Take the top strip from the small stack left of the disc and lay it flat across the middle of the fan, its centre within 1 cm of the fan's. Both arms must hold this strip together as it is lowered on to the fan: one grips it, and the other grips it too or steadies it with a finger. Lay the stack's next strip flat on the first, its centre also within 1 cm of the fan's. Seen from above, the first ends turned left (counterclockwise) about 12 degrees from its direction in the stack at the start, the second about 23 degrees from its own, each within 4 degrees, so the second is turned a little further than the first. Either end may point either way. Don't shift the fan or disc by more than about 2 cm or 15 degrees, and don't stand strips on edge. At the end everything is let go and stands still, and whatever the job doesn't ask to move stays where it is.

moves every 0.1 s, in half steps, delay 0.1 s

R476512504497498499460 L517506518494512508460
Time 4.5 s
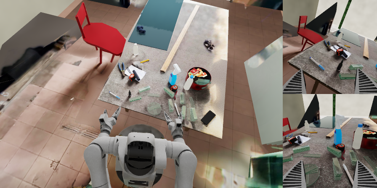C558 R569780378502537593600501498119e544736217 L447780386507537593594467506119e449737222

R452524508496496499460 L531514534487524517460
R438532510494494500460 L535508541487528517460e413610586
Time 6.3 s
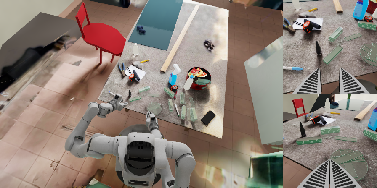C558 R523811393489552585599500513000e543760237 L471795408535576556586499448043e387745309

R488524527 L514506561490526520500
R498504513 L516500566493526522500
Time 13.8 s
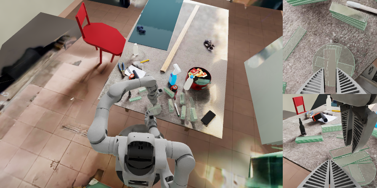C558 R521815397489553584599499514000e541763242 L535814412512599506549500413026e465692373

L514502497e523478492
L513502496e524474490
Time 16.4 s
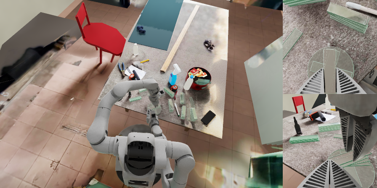C558 R524819402487553584599500515000e542766247 L538818411512599508550501414026e472688371

R511508501 L496512495
R511508501 L496514495
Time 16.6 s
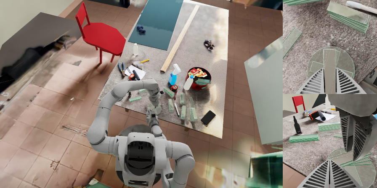C558 R524820402487553584599500515000e542766247 L538819411512599508550501414026e472688371

R511510501 L496514495
R511508501 L496514495
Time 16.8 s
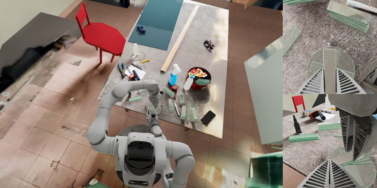C558 R524821402487553584599500515000e542766247 L538820411512599508550501414026e472689371

R511506501 L496514495
R511504501 L496512495
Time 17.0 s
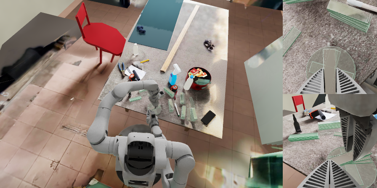C558 R524822402487553584599500515000e542766247 L538821411512599508550501414026e473689371

R511500502 L494508496
R511498502 L495506497e511492494
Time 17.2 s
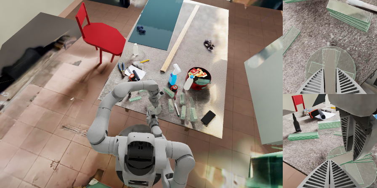C558 R524822402487553584599500515000e542766247 L539822411512599508550501414026e473690371

R511498501 L494506496e511492494
R509498501 L494504496
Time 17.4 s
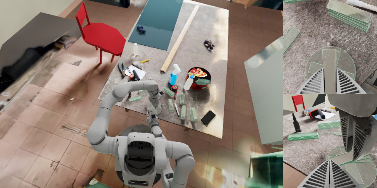C558 R525822402487553584599500515000e542766247 L539822411512599508550500414026e473689370

R509498501 L494504496
R509498501 L494504496
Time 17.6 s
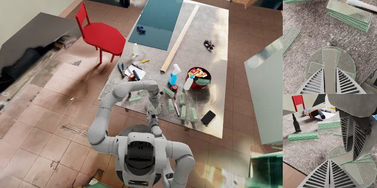C558 R525822402487553584599500515000e542766247 L539822411512599508550501414026e474689370

R509498501 L492504496
R509498501 L492504496
R497498499 L497504497
R486498496 L499502498
R470492479 L497502499498498501518
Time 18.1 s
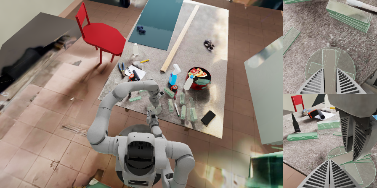C558 R525822402488553584599500514000e542766246 L539822411512599508550501413026e474689370

R460488463 L496502499498498501518
R468476448 L489488504498498501514
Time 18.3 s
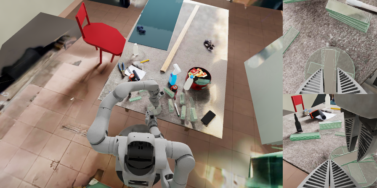C558 R522821399489553584599499514000e541764244 L539822410512599507550500414036e474689370

R473468439 L484474508
R478468440 L483468512
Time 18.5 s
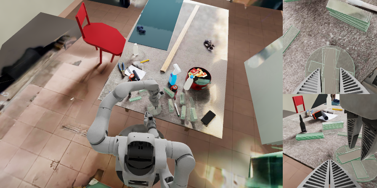C558 R519818395489552584599499514000e541761240 L538821411512599507551500414043e474688370

R483470444 L467468520500504500500
R486470448 L448468528500506500500
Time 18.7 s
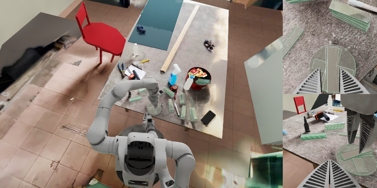C558 R517815389489553584599499514000e542757235 L536818412512599506550500413043e472686371

R488472453 L442472534502504499500
R493484473 L436482536502506499500
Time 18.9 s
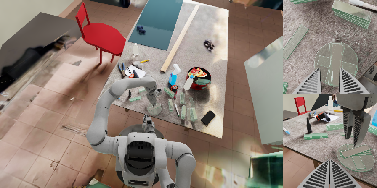C558 R516812384489553584599499514000e543754231 L531815414512599506548499412043e468683371

R494494489 L432488538500508500500
R495498497 L431488538500510500500
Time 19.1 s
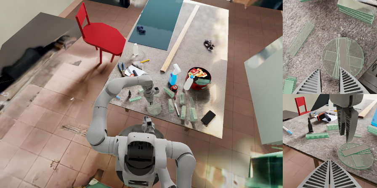C558 R516811382489553584599499514000e543752229 L525814417512599506545500411043e463681372

R495498497 L458492525
R495498497 L458494525500504500500
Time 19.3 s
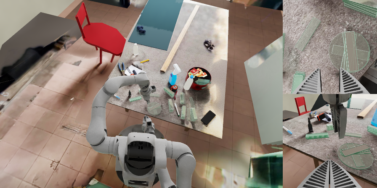C558 R516811382489553584599499514000e543752229 L519813420512599506543500410043e460680373

R495498497 L443498532500508500500
L432498538499510498500
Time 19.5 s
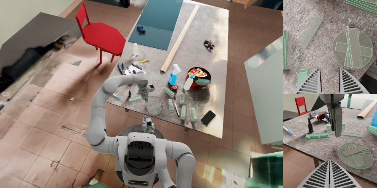C558 R515811382489553584599499514000e543752229 L515813423512599505541500409043e458679373

L459496522499506498500
L459498522500506500500
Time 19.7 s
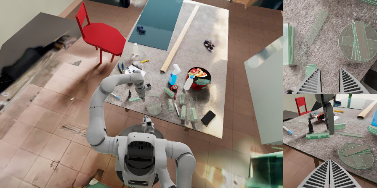C558 R515811382489553584599499514000e543752229 L509813426512599505538500407043e455678373

L450504526500508500500
L448502526499508498500
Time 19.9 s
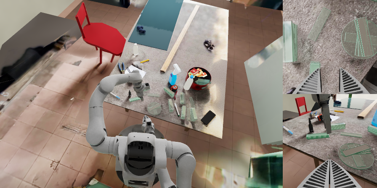C558 R515811382489553584599499514000e543752229 L505813428512599505535500407043e454678373

L456500521499506498500
L475498513
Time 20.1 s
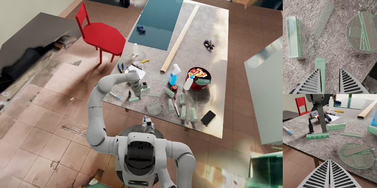C558 R515811382489553584599499514000e543752229 L499814431513599504533500406043e451678373

L480502509
L476504510500502500500
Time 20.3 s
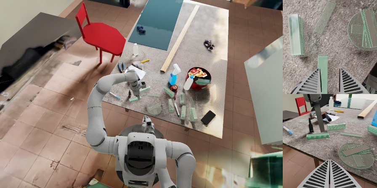C558 R515811382489553584599499514000e543752229 L498814432513599504533500405043e450678374

L474504511
L480504509
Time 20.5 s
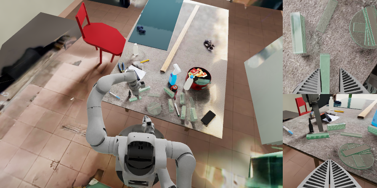C558 R515811382489553584599499514000e543752229 L496814433513599505532500405043e450678374

L483504506
L484504503500502500500
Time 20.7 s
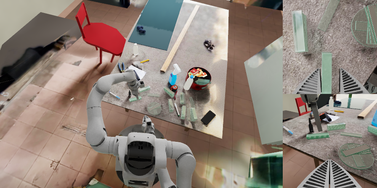C558 R515811382489553584599499514000e543752229 L495815434513599505532500405043e449679374

L484504503
L486504503
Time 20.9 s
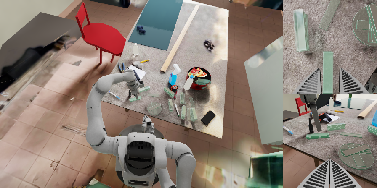C558 R515811382489553584599499514000e543752229 L494815435513599505532501405043e449679374

L486502503
L486502503
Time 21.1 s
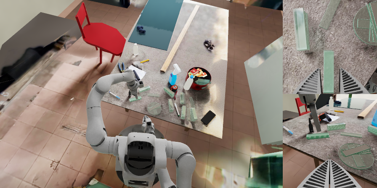C558 R515811382489553584599499514000e543752229 L493816435513599505532501405043e449679374

L490500501
L491500499
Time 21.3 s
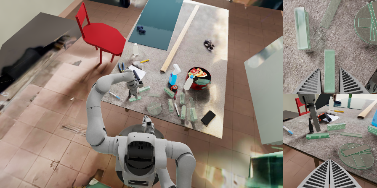C558 R515811382489553584599499514000e543752229 L492816435513599505532501405043e448679374

L493500498
L493500498
L495500497
L495500497
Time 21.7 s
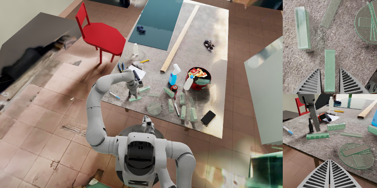C558 R515811382489553584599499514000e543752229 L492816435513599505532501405043e448679374

hold
hold
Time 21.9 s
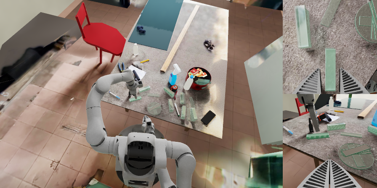C558 R515811382489553584599499514000e543752229 L491816435513599505531501405043e448679374

hold
hold
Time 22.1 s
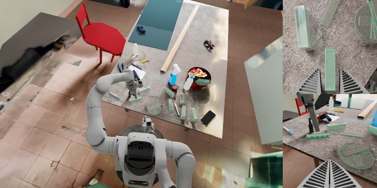C558 R515811382489553584599499514000e543752229 L491816435513599505531501405043e448679374

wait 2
L500514500500502500500
L500526500
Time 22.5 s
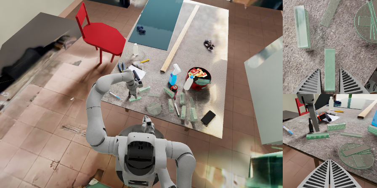C558 R515811382489553584599499514000e543752229 L491816435513599505531500405043e449679374

L496530501
L495524504
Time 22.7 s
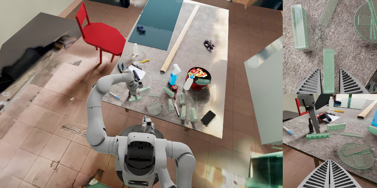C558 R515811382489553584599499514000e543752229 L492819435513599504531500405043e449681374

L496520506
L496516506
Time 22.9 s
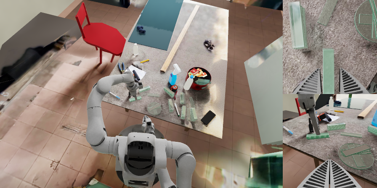C558 R515811382489553584599499514000e543752229 L492821434513599504531500405043e449682374

L496512506
L496512506
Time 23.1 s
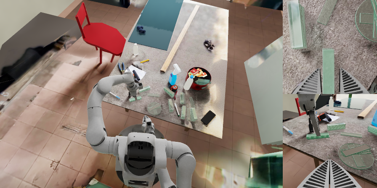C558 R515811382489553584599499514000e543752229 L492822434513599504531499405043e450683375

L496514506
L494514506
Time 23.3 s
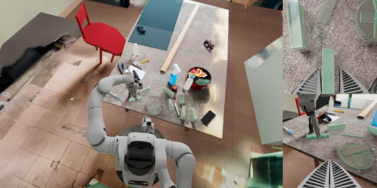C558 R515811382489553584599499514000e543752229 L492823434513599504531500405043e450684375

L494510506
L496506506
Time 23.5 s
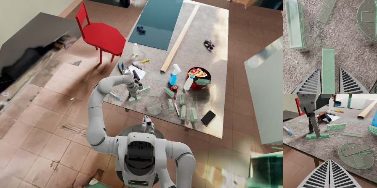C558 R515811382489553584599499514000e543752229 L492824434513599504531500405043e450685375

L496504506
L496502506
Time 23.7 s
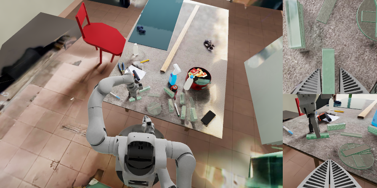C558 R515811382489553584599499514000e543752229 L492824434513599504531499405043e450685375

L496502506
L496502506
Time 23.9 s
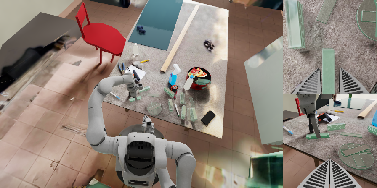C558 R515811382489553584599499514000e543752229 L492825435513599504531500405043e450685375

L497500503
hold
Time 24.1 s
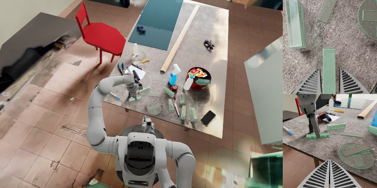C558 R515811382489553584599499514000e543752229 L492825435513599504531500405043e450685375

hold
hold
L498500501500502500473
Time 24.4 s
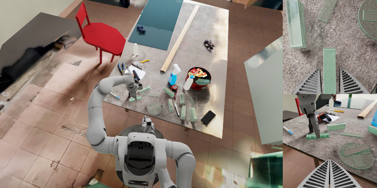C558 R515811382489553584599499514000e543752229 L491825435513599504531500405043e450685375

L498500501500500500473
L501500497497500499488
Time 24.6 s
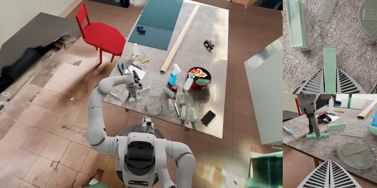C558 R515811382489553584599499514000e543752229 L491825435513599505530501405027e450685375

L502500499497500499490
L500500500500500500490
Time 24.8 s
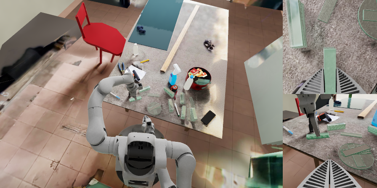C558 R515811382489553584599499514000e543752229 L491825435513599504530500405027e450685375

L500502500500500500490
hold
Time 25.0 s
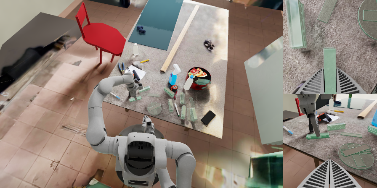C558 R515811382489553584599499514000e543752229 L491825435513599504530500405027e450685375

hold
hold
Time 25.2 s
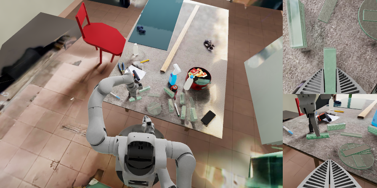C558 R515811382489553584599499514000e543752229 L491825435513599504530500405027e450685375

hold
L500490500
L500478500
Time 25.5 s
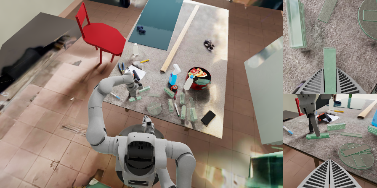C558 R515811382489553584599499514000e543752229 L491825435513599504530500405027e450685375

L500468500
L497464499
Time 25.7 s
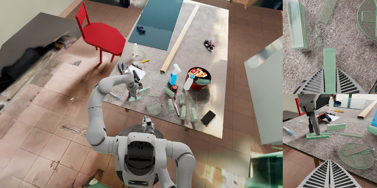C558 R515811382489553584599499514000e543752229 L491822435513599504530500405027e450684375

L514464491
L530468483
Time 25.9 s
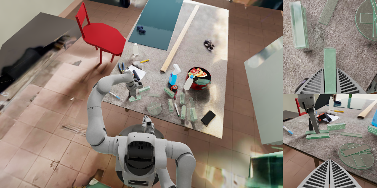C558 R515811382489553584599499514000e543752229 L491819435513599504530500405027e450681374

L551476476500494500490
L563482468500490500490
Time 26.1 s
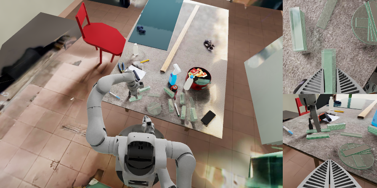C558 R515811382489553584599499514000e543752229 L495816433513599504531500405027e450680374

L555488469500490500490
L552494468501486502490e509508501
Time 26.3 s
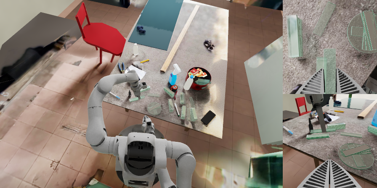C558 R515811382489553584599499514000e543752229 L501815430513599505535500406027e452679374

L558496466501482502490e513516502
L557504457496482501490
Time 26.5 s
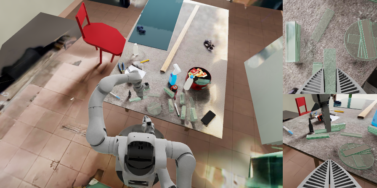C558 R515811382489553584599499514000e543752229 L508813428513599507540501408027e453679374

L559504461498482501490
L561502462498480501490
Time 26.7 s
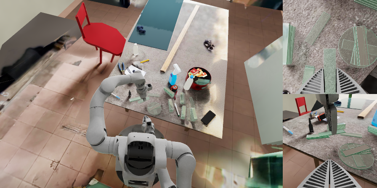C558 R515811382489553584599499514000e543752229 L514814424513599507546500411027e456681374

L559504463498482501490
L560506465500482500490
